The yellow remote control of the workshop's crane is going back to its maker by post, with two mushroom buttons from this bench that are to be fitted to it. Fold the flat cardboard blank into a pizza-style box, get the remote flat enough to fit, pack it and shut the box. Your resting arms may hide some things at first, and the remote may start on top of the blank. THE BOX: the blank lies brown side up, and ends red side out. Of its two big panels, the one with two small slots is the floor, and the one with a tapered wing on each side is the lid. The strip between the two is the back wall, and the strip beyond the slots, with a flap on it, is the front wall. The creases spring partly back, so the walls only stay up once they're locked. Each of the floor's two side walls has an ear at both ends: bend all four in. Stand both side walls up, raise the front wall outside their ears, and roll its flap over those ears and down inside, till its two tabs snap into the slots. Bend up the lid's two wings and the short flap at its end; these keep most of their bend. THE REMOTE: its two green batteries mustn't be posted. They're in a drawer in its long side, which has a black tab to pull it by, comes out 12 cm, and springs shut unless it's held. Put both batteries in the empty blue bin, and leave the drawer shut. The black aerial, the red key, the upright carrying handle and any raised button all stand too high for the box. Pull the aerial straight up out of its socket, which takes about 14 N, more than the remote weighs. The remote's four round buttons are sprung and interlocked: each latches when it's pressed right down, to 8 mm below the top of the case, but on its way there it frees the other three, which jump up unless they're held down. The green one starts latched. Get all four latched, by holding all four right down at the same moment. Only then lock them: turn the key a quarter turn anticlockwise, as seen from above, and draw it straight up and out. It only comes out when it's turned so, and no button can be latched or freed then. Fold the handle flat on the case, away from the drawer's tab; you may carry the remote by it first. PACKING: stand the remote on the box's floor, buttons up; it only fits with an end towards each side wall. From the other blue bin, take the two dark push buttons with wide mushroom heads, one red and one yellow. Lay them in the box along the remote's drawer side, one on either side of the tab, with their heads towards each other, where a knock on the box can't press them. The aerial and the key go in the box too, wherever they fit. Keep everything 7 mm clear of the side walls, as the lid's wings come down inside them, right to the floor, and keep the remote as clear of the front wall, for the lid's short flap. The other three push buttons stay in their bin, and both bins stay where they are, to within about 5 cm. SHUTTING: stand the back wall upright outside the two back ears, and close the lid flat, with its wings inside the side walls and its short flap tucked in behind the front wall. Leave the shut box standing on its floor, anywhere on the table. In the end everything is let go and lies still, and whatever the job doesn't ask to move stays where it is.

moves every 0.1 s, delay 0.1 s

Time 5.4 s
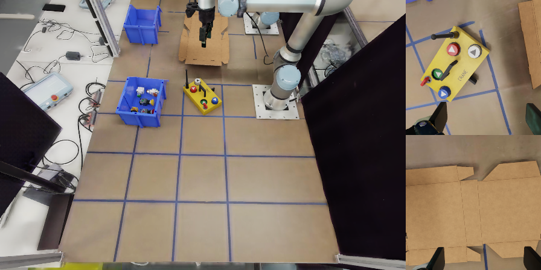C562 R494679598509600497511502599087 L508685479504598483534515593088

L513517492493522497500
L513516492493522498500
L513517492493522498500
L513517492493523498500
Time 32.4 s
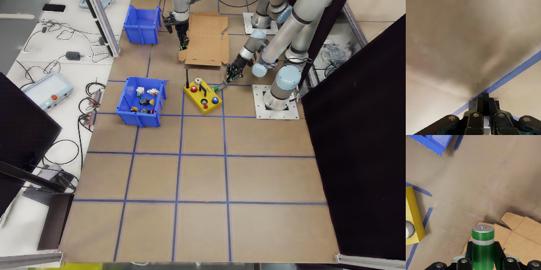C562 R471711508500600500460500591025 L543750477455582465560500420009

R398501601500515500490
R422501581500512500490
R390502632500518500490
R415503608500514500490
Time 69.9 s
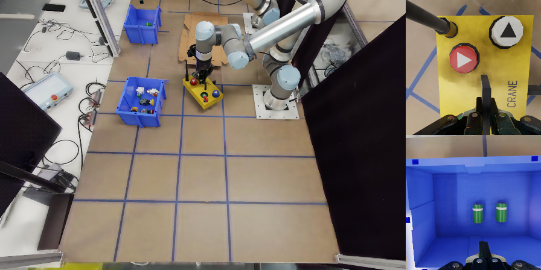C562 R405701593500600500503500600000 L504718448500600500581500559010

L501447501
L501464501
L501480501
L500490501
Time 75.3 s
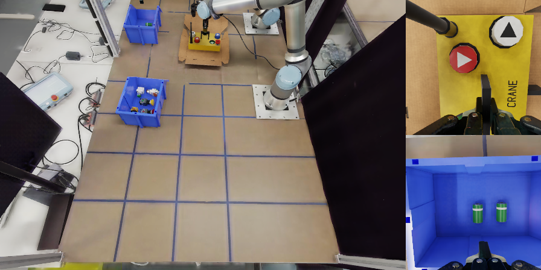C562 R405701593500600500503500600000 L507733565500600500504500600010

L500505499
L500503499500499500526
L500502498500499500526
L500501499500500500526
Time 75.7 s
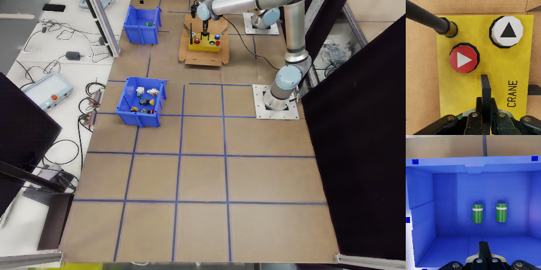C562 R405701593500600500503500600000 L507734565500600500504500600010

L500500499500500500526
L501500499499500500519
hold
hold
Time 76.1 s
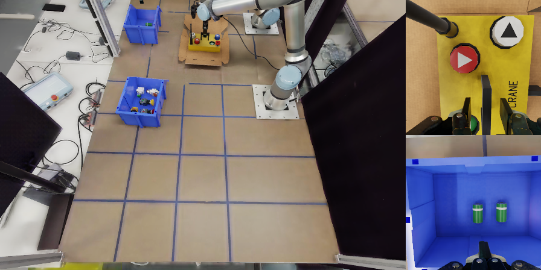C562 R405701593500600500503500600000 L507734565500600500504500600036

hold
hold
L500499501
hold
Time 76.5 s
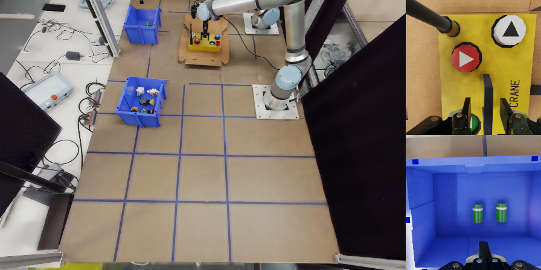C562 R405701593500600500503500600000 L507734565500600499504501600036

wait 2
L500479501
L500458500
L500439488501500500464
L499426475501500500464
L498424458501500500464
L497426445
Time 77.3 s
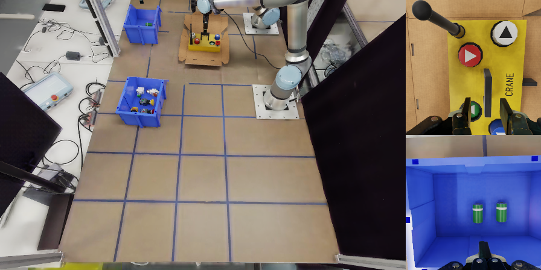C562 R405701593500600500503500600000 L507722563500600500504500600030

L498445453500500500476
L499463466500500500490
L500481479
L500491489
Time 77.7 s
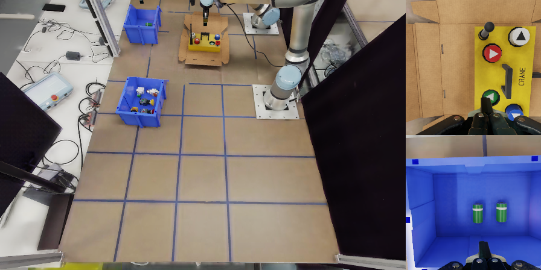C562 R405701593500600500503500600000 L506707552500600500504500600000

L500496494
L500499496
L501500498
hold
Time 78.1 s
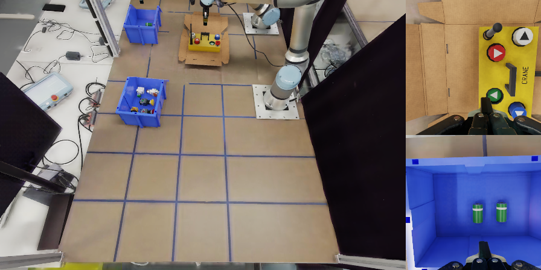C562 R405701593500600500503500600000 L506705550500600500504500600000

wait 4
L499501501
L497502500500502499500
L495504498501504499500
L492507496502507498500
L489509493503510498500
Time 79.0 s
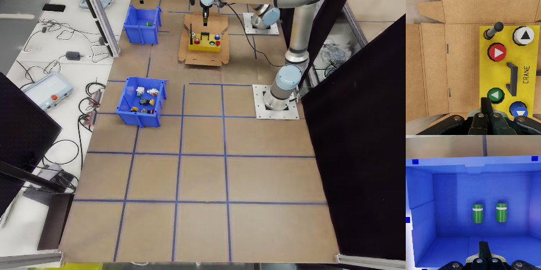C562 R405701593500600500503500600000 L506706550500600500506500600000

L486512491504514498500
L483515489505517498500
L481518487506519498500
L478520485507522498500
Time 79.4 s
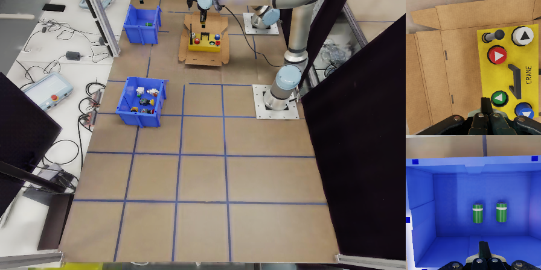C562 R405701593500600500503500600000 L502709547502600504518496598000

L476521483508524498500
L474523481509526498500
L472524479510528499500
L471525478511529500500
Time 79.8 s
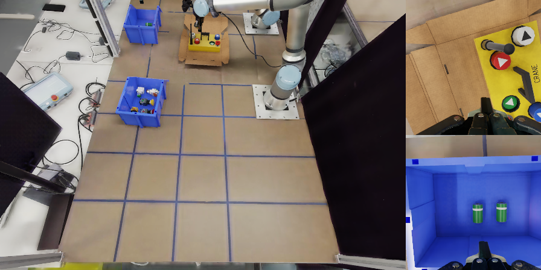C562 R405701593500600500503500600000 L497713544505599509534490593000

L470525476512530501500
L469525474513531503500
L469525473513532504500
L469525471514532505500
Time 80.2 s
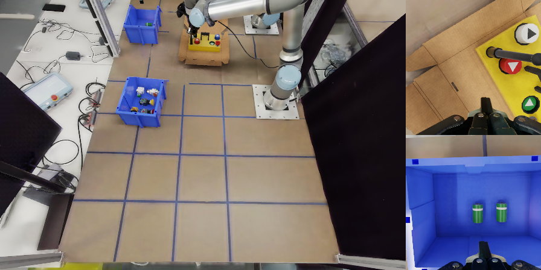C562 R405701593500600500503500600000 L490719538507598517556482581000

L469525471514532507500
L470524470514532508500
L470523469514532509500
L471522468514531510500
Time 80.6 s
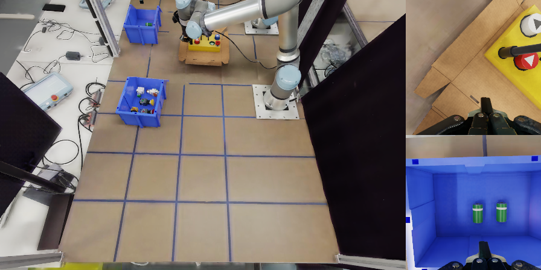C562 R405701593500600500503500600000 L482726531508596527579477557000

L472521468514530511500
L474520468514529512500
L475519469513527513500
L477518470512526513500
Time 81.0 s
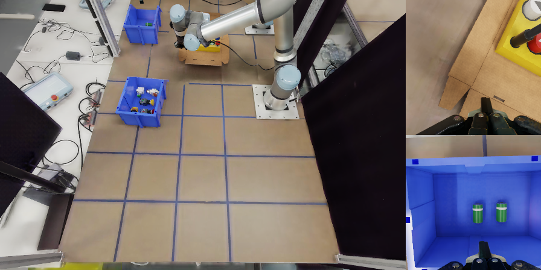C562 R405701593500600500503500600000 L476730524507593535591479536000

L478516471511524513500
L480514473510522513500
L482513475510520513500
L484511477509517512500
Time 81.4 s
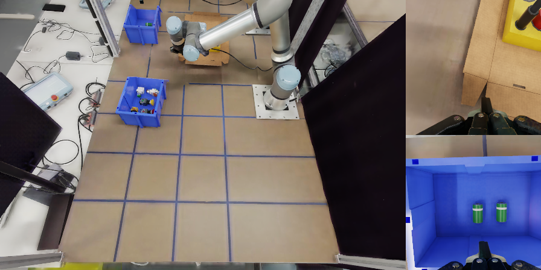C562 R405701593500600500503500600000 L470734516505590544599488513000

L487510479507515511500
L489508482506512509500
L491506486505510507500
L494505490503507505500
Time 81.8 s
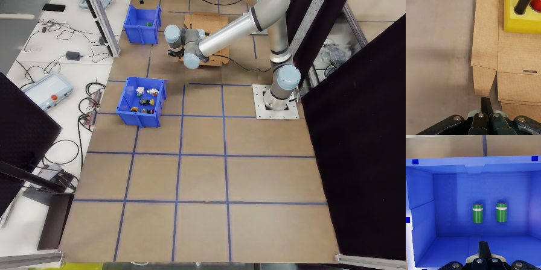C562 R405701593500600500503500600000 L467736512503588548600496501000

L496503494502505503500
L498502496501503502500
L499501498
hold
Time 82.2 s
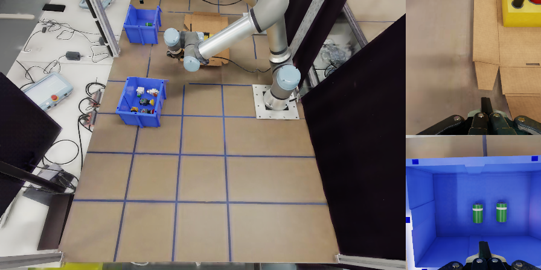C562 R405701593500600500503500600000 L466737510502587550600499496000

hold
hold
R501500501
R503499504500502500500
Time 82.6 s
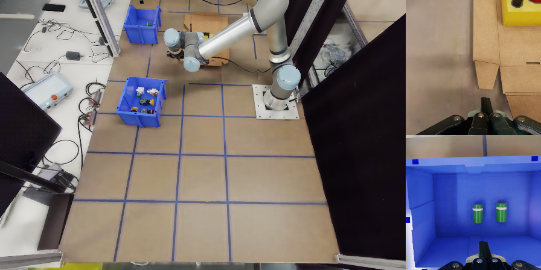C562 R405701593500600500503500600000 L466737510502587550600500496000

R507497509499504499500
R511495515498507499500
R517493523498510498500
R523491529497513497500
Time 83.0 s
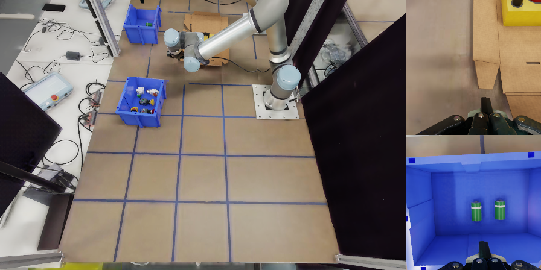C562 R407701595501600499506501600000 L466737510502587550600500496000

R530490534496515497500
R537490539495518496500
R546490542494520496500
R554491544494522495500
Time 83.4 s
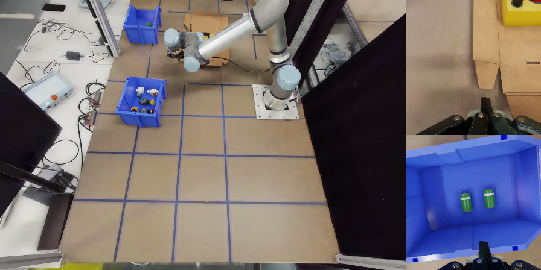C562 R415698604503600495519504598000 L466737510502587550600500496000

R563493545493524495500
R572495544493526494500
R581499542493528494500
R590502539492529493500
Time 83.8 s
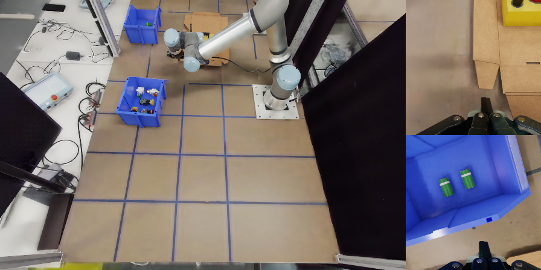C562 R430697615506599489539508592000 L466737510502587550600500496000

R598507534492530493500
R605512529492531493500
R611517522491532493500
R615522515491532492500
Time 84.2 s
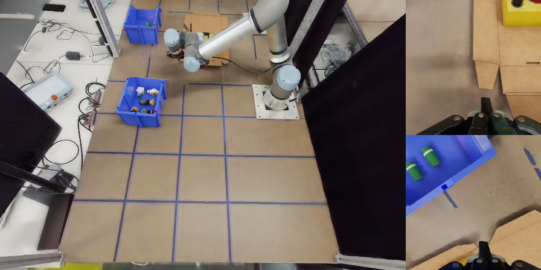C562 R453698623508598480561511578000 L466737510502587550600500496000

R618528507491532492500
R620533500491532492500
R620538492491532492500
R618543485491532492500
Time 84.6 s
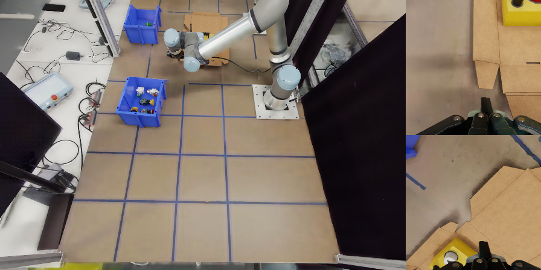C562 R478704625508596472578511561000 L466737510502587550600500496000

R615547478491531492500
R610550473491530492500
R604552468491529492500
R597553464492527493500
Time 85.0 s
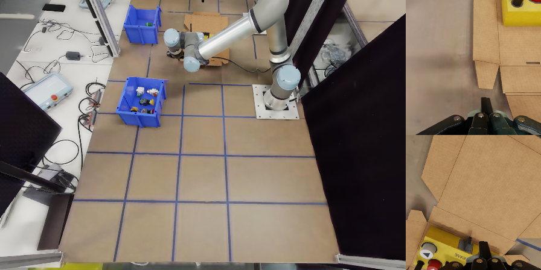C562 R506714621506593463592509538000 L466737510502587550600500496000

R589553462492526493500
R581552461493524493500
R572550462493522494500
R563546464493520494500
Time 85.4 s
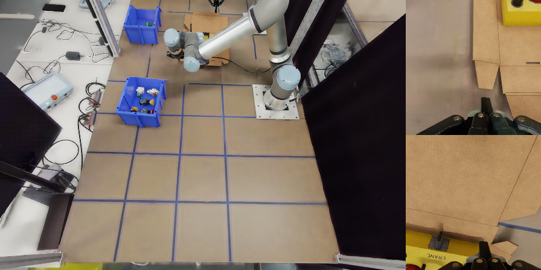C562 R531728611502590456599505515000 L466737510502587550600500496000

R554542467494517495500
R544536471495514496500
R534529477496511497500
R524521483497508498500
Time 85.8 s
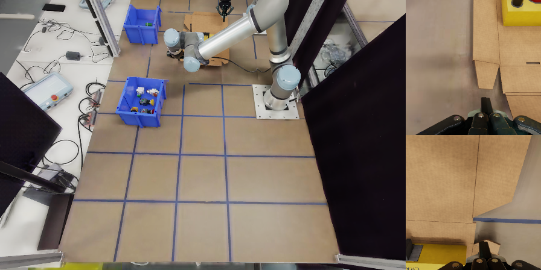C562 R542737604500588452600502502000 L466737510502587550600500496000

R514513489498505499500
R508507494499503499500
R504504497
R502502499
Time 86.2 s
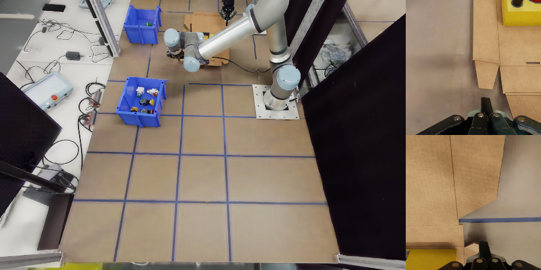C562 R547741601498587450600500497000 L466737510502587550600500496000

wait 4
L500506501
L500512502
L500518503
L500523504
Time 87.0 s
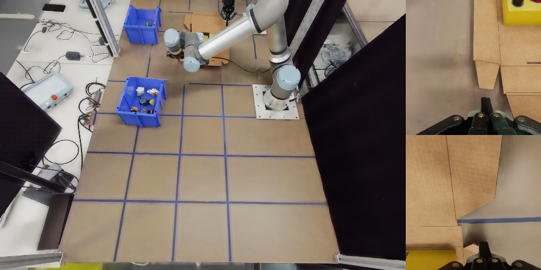C562 R547741601498587450600500496000 L466738510502587550600500496000

L500522504
R500506499 L500521504
R500512498 L500520504
R501517497 L501519504
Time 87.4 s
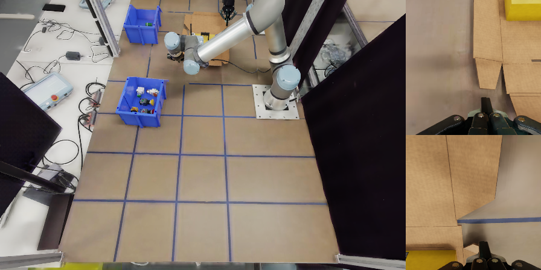C562 R547742601498587450600500496000 L466743511502587550600500496000

R501521497 L501519504
R502523496500501500500 L501519504
R502524496 L501519504
R502522496 L500517503
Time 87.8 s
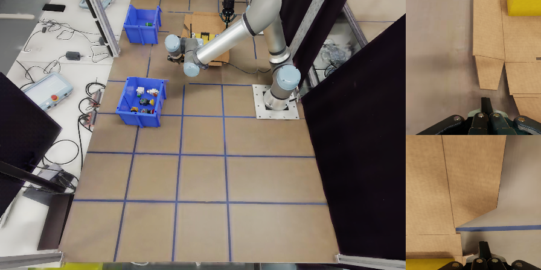C562 R547746600498587450600500496000 L466747512502587550600500496000

R501516495 L501513504
R500511494 L501510505
R499505489 L501505511
R499501484 L502502515
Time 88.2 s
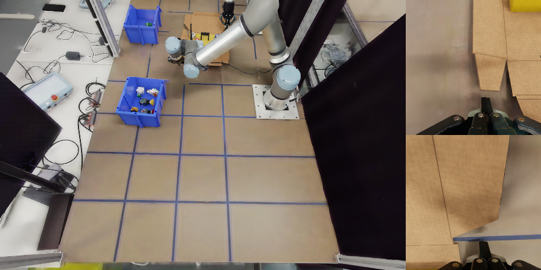C562 R547750599498587450600500495000 L466750513502587550600500496000

R498498480 L502499520
R499497482 L501498518
R495489480 L505489519
R492480478 L508481521
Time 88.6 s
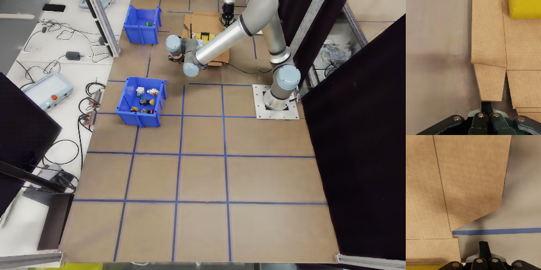C562 R547750595498587450600500495000 L467750517502587550600500496000

R490478478 L509479522
R490479477 L509479522
R491483477 L508483522
R492485477 L507485522
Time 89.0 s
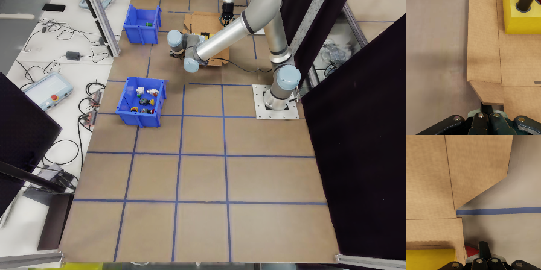C562 R545746590498587450600499495000 L469746522502587550600500496000

R494489482 L505489518
R496471493 L503471507
R498453504 L501453495
R499439507 L500434492
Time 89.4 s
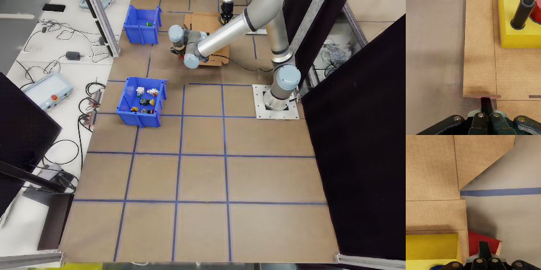C562 R544741586498587450600499495000 L470741526503587550600500496000

R500431507 L499421492
R501446505 L499436494
R501462502 L499454497
R501478501 L500473498
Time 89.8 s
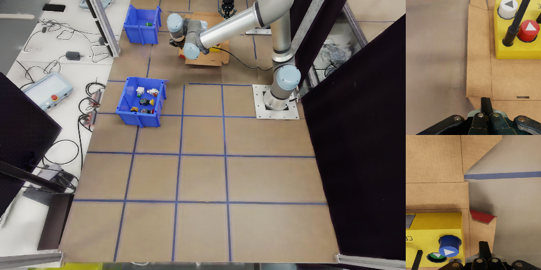C562 R544728588498587450600500495000 L470726525503587550600500496000

R500489500 L499486499
R500494500 L499493499
R500497500 L499497499
L499498499
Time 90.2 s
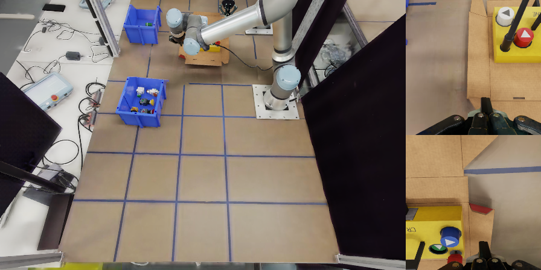C562 R544724588498587450600500495000 L470721524502587550600500496000

hold
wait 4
R496500502
R487497505
R472493510
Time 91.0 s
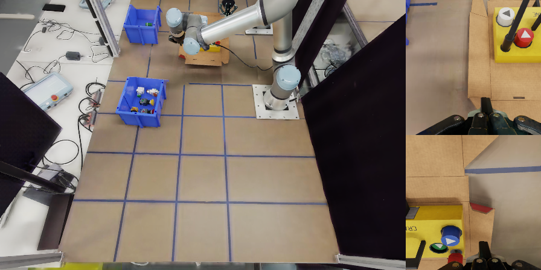C562 R543724588498587450600500495000 L470721524502587550600500496000

R454489516
R435488521
R417491525
R401498528
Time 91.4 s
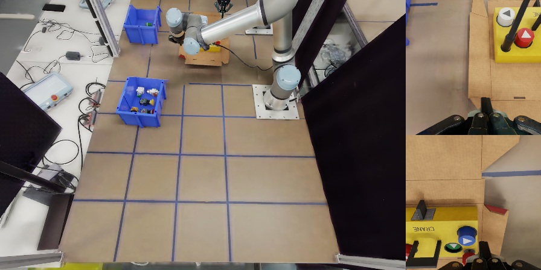C562 R534722592498587450600500495000 L470721524502587550600500496000

R389508529
R382520529
R380532526
R384543523
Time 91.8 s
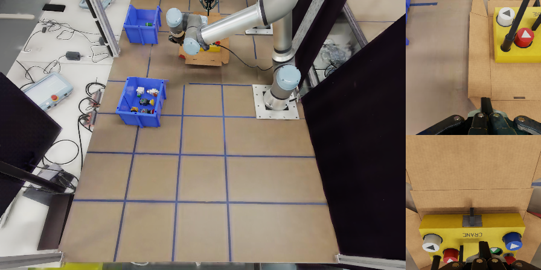C562 R505723600498587450600500495000 L470721524502587550600500496000

R392551519
R405553514
R423550510
R443540506
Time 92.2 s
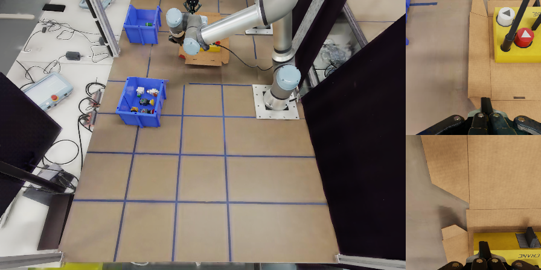C562 R482733604498587450600500495000 L470721524502587550600500496000

R464527503
R479516501
R490508500
R495504499
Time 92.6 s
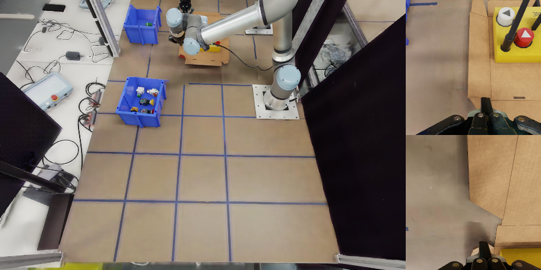C562 R472740605498587450600500495000 L470721524502587550600500496000

R498502499
hold
hold
L503501501
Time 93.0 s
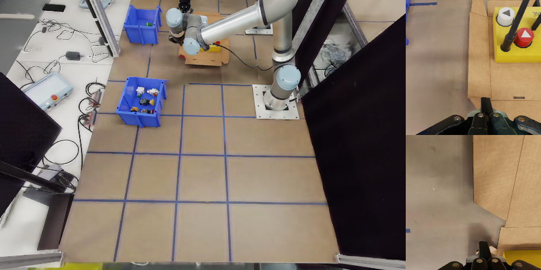C562 R471741605498587450600500495000 L470721524502587550600500496000

L510502504499498500500
L521505509497496500500
L534506514496492500500
L549509518494488500500
L563511521493484501500
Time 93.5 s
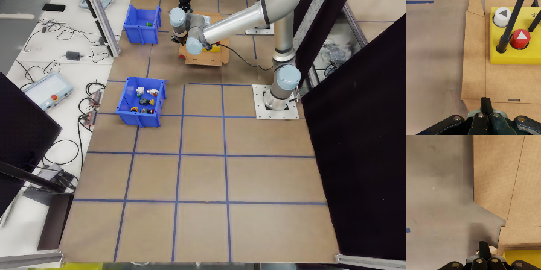C562 R471741605498587450600500495000 L476723527501588548600499500000

L576513522493480501500
L587515520493477502500
L596515517494475503500
L602515512496473504500
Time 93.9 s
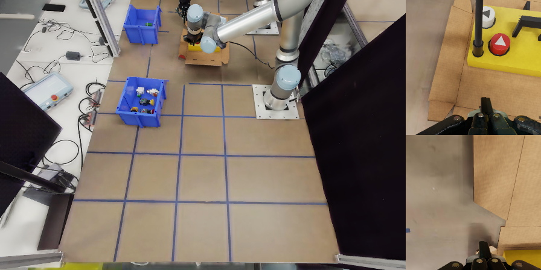C562 R471741605498587450600500495000 L494726532493591541599500517000

L606515507498471505500
L608514501501470506500
L606513494503470506500
L602512489505471506500
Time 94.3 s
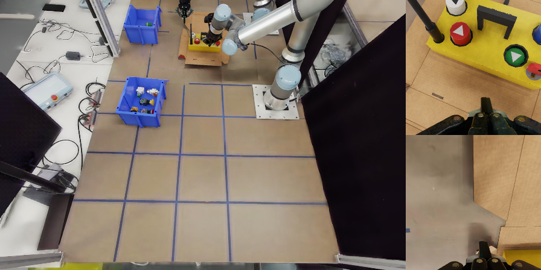C562 R471741605498587450600500495000 L520730534480591537592505540000

L595510484507473506500
L585509481508475505500
L573507480508478505500
L559505482508482504500
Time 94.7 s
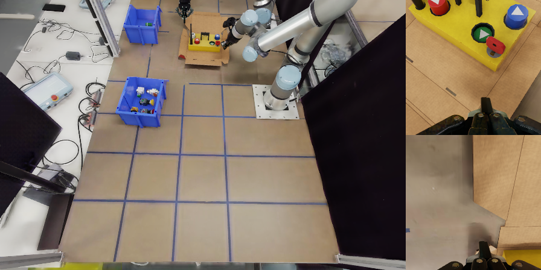C562 R471741605498587450600500495000 L540732531469588535582506557000

L543504486506487503500
L528502490504492502500
L516501494502496501500
L508500497
